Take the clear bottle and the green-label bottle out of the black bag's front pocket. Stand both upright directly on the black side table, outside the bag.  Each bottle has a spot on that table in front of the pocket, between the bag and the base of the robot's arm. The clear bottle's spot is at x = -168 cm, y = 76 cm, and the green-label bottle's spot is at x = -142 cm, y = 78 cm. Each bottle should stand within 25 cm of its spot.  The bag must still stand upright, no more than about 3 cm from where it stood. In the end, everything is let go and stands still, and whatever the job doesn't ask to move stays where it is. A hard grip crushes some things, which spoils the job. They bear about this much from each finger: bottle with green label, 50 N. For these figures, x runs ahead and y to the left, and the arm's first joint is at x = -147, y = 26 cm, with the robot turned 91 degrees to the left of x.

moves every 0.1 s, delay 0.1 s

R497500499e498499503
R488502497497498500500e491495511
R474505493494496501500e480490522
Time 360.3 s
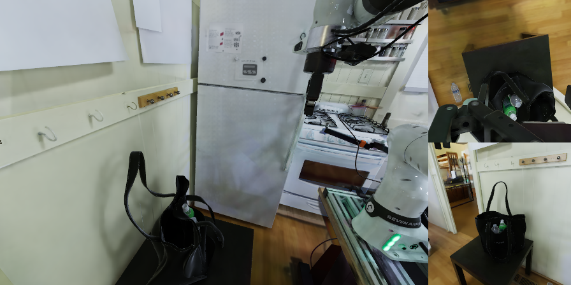C526 R572539376499599486454487412088e685477347

R457510489491493501500e465484535
R439515485488492500500e446480544
R425523481487491498500e426478547
R414533477488490497500e407480542
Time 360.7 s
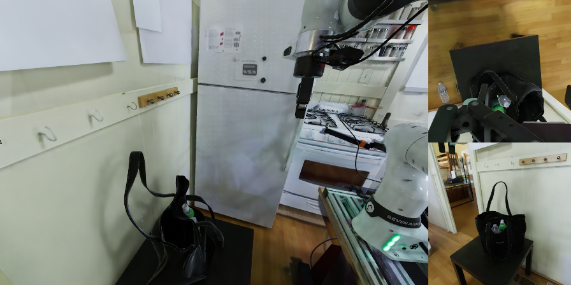C526 R561543372498597477460478411088e675474355

R406543474491490495500e393485531
R403553471495491495500e384493514
R403560469500492495500e381502495
R406563468505492496500e385511476
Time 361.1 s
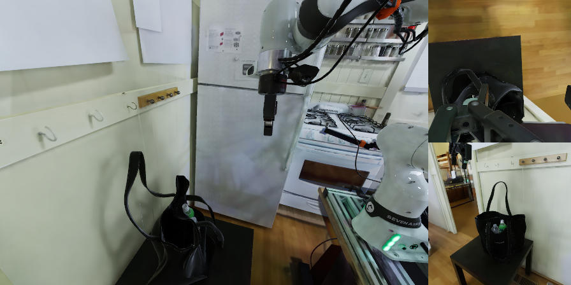C526 R536558362504595469466473410088e650471362

R410562467510491498500e393519461
R416557465513490500500e406526450
R421549465516489503500e421530440
R426539464518489505500e435532432
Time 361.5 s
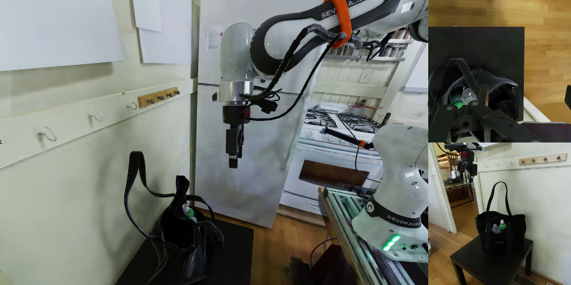C526 R516576352509597478473481406088e625475353

R433529465518489507500e449532431
R446519472516490506500e463529441
R461510485511492505500e476522458
R475502497507495504500e486514476
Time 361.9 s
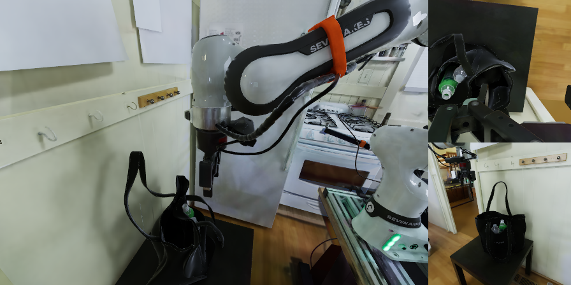C526 R501585340505600495483496402088e613481338

R484497504503498503500
R490495506
R493495504
R494496501
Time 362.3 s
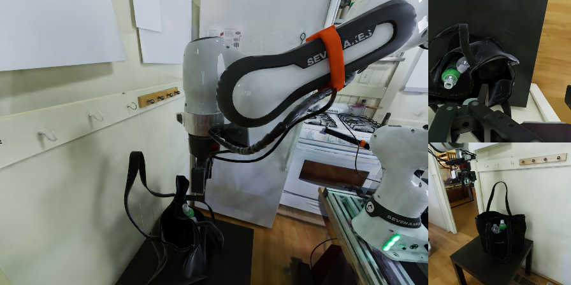C526 R498585342503600499484499401088e611484334

R495497499
R496498498
R497499499
R498500499
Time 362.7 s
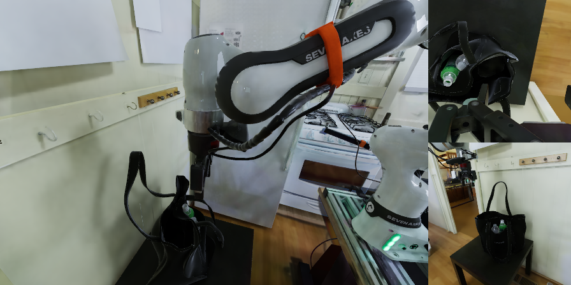C526 R497584341502600498485498401088e611484334

hold
hold
R497508509500499499460
R495515517500499500460
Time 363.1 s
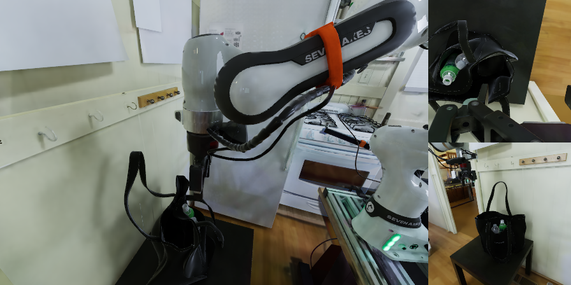C526 R497584341502600498485498401087e610485333

R492523527500499500460
R490530535501498500466
R489531536501498499476
R488533536501498499487
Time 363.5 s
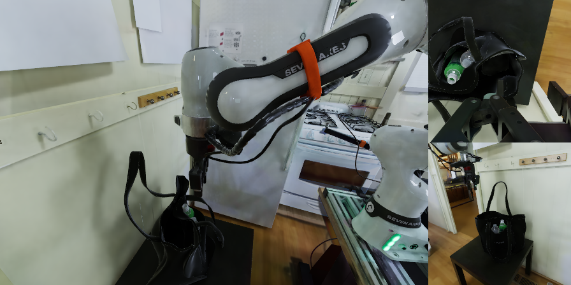C526 R495591350503600499487499401045e606488333

R487533534501497500500
R486534533500497500500
R489526524
R488526524500498500500
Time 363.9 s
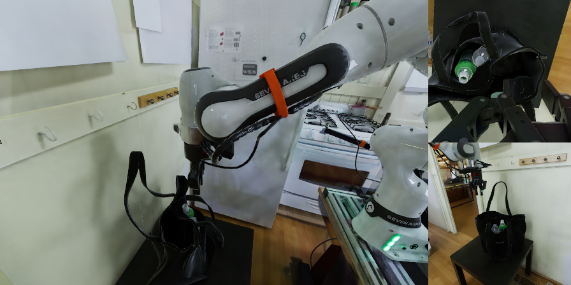C526 R492601361503600500490501401042e599493333

R487527526500497500500
R486530529500496500500
R489525524
R489527525
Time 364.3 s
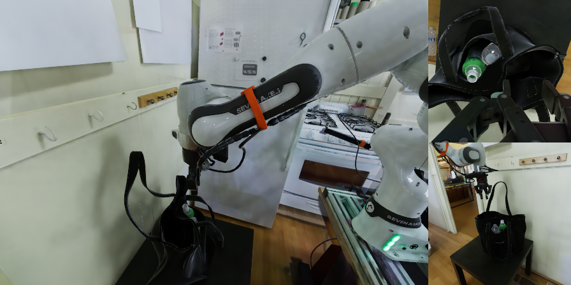C526 R490609369504600502493502400042e594498334

R488529525500498501500
R486532528500497501500
R488526522
R488529523499498500500
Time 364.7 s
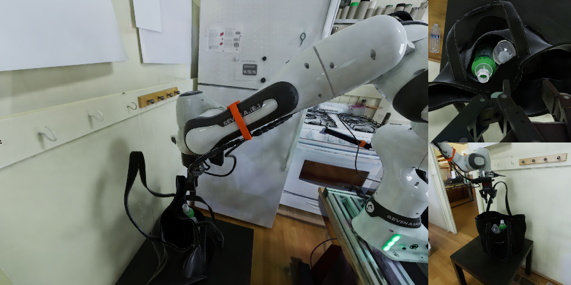C526 R488617377504600503495503400042e588504336

R488531524499498500500
R487535526499497501500
R489528521
R489529520
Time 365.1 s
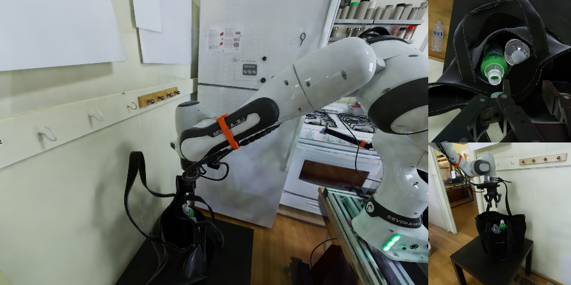C526 R486626384504600504498504400042e583510339

R489527516
R489526514
R490524513499499501500
R491520511
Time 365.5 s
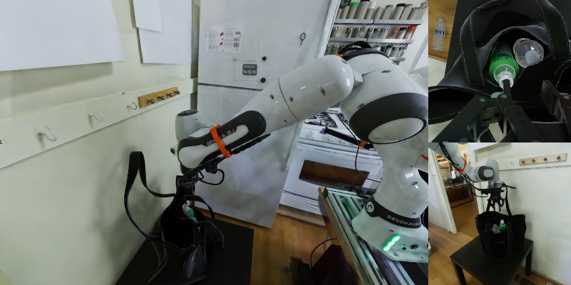C526 R484634389504600504499504400042e580516341

R492517508
R492514505
R493511504
R494510503
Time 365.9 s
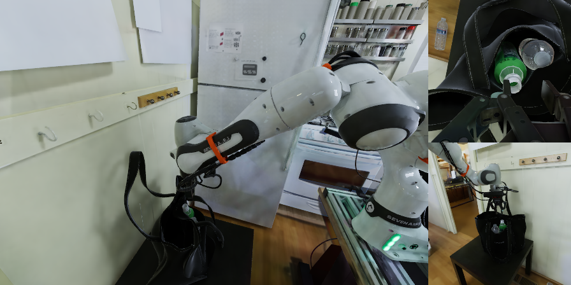C526 R483639391505600505500505400042e577520342

R494509503
R495509503
R495508503
R495506502
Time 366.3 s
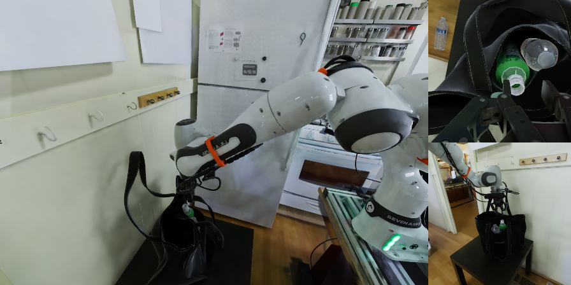C526 R483641392505600505500505400042e577522343

R495503501
R495501500498501502500
R495500500498501502500
R496500500498501502500
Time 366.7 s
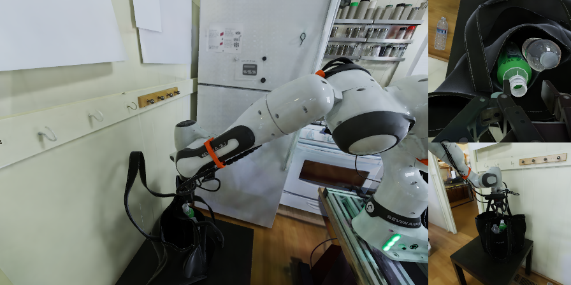C526 R483642393504600505500505400042e576523344

R497500500
hold
R500498499
R501497498
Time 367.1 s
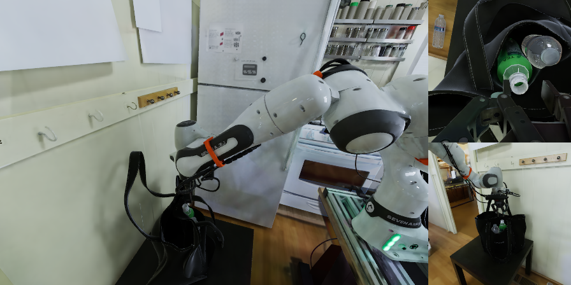C526 R482643393503600504499504400042e576523345

R501497497
R502497497
R502497498
R502498499
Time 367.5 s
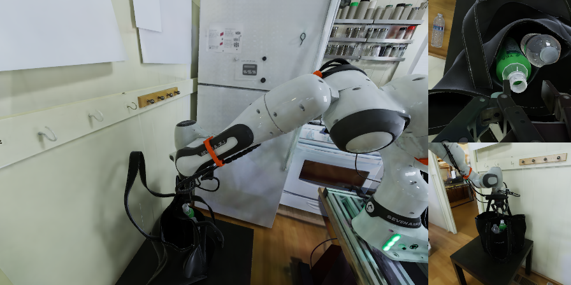C526 R481643393502600503500503400042e576523345

R503499500
R504500500
R504500500
R504500500
